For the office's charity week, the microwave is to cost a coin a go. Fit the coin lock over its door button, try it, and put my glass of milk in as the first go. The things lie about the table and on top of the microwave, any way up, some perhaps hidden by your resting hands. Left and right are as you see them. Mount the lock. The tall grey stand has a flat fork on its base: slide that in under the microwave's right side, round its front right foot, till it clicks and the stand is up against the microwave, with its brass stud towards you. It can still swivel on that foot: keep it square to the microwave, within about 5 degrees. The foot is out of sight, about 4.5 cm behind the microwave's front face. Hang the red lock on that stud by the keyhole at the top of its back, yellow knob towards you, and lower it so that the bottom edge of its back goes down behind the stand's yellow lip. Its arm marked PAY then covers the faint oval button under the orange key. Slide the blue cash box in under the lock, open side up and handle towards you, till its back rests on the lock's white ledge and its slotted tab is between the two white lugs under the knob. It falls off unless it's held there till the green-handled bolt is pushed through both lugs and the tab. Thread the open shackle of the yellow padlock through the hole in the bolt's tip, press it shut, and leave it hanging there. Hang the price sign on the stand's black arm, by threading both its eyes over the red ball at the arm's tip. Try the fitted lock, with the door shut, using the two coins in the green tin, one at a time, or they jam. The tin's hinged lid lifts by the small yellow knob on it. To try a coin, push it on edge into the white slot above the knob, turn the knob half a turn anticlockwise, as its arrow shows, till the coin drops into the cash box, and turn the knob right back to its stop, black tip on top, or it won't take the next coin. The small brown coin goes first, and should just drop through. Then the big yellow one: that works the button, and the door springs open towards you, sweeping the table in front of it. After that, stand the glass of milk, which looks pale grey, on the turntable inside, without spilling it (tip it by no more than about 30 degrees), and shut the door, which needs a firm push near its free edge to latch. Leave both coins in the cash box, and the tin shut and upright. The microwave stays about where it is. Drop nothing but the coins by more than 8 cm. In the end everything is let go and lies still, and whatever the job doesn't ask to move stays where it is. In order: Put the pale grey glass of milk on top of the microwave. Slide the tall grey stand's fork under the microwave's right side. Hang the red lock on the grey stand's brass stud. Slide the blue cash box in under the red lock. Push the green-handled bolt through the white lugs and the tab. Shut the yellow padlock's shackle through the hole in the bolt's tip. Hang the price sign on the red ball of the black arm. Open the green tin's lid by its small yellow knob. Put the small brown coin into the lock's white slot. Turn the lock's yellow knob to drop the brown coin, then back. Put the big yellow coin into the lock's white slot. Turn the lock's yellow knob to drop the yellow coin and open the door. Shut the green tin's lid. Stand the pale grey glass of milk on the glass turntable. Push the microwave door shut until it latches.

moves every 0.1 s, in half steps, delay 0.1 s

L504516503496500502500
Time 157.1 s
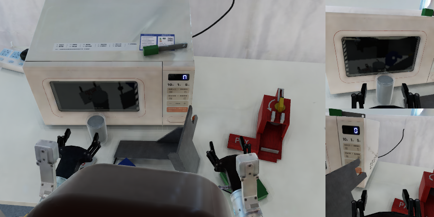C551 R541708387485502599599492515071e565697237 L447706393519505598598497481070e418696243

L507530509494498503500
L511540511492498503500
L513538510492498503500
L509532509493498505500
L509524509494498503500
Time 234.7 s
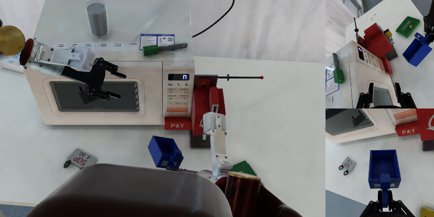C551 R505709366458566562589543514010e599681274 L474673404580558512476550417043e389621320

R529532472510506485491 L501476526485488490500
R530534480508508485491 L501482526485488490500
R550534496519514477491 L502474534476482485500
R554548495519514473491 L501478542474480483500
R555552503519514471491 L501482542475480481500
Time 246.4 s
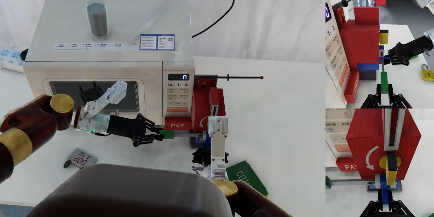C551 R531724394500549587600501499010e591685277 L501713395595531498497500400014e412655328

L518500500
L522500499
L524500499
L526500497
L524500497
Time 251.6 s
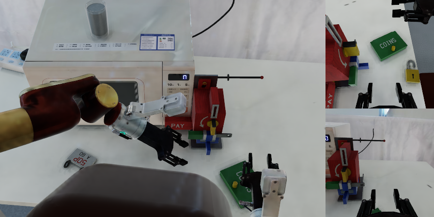C551 R559697368512505599599493489036e614669251 L515712378573568495491502400047e406635330

R535488475512504497500 L504508483502500514508
R547472470520504495500 L499514480501500522508
R558472462519506494500e514470464 L507508473503504524505
R537486475509504495500e504486469 L502504486504502514500
R539488475512504497500 L500508486502500516507
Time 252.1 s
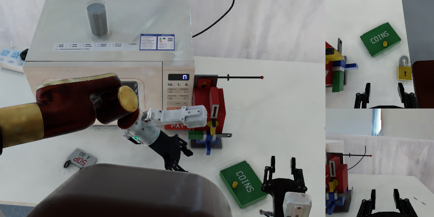C551 R570689361514489598598491484036e617662245 L517713371561579494489502401055e410630332

R546474468520504495500 L500514482503500522507
R558474464519506494500 L511510472503504524505
R535486477511504495500 L502506486502502514500
R537484477511504495500e496496468 L502506488502500514506
R547472470518504496500e493496461 L498512484503500520506
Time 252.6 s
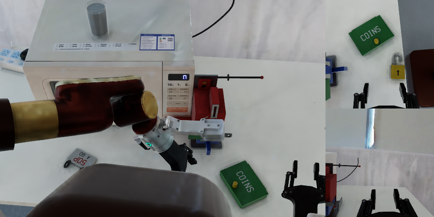C551 R579682355516473595598490480036e619658242 L518716366548588494486501401063e417627334

R554480465518506496500 L509508473503502520500
R539490475512506497500 L504506483502500514500
R530490482510504497500 L504506483500500516500
R526486483510504497500e488506467 L502508484500500518500
R526490485508504497500e483512460 L506506483502500514500e531500504
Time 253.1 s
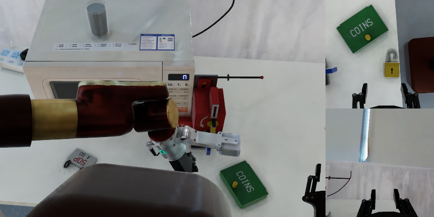C551 R588676349518459590597490476036e619656236 L520718360533594496484501401067e425624336

R524496483506504499500 L500506488502498512500e521502503
R519496488 L503504490501500510500
R511498493 L501502496
R506500497e475522465 L498502500501498506500
Re468530458 L498504498501498510500
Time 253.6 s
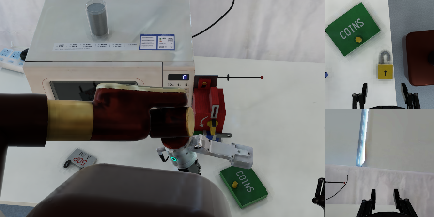C551 R592674347518456588596489475036e617657231 L521719356525597496482500402067e431623337

R511504493 L501504492502500512500
R505504495 L499504492501498510500
R502502498e482516482 L498502498501498506500
Re482516484 Le510488499
R506502497 L497500504e506490499
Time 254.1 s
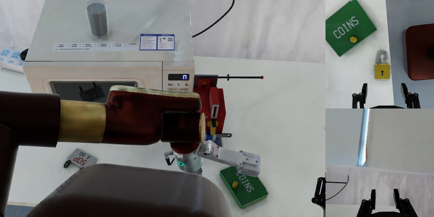C551 R592674346518456588596489475036e612661225 L521720354518598497481500402067e436622337

L497500508
L499500506
L499500504
L499500504
L499500504
L499500504
L499500504
L499500504
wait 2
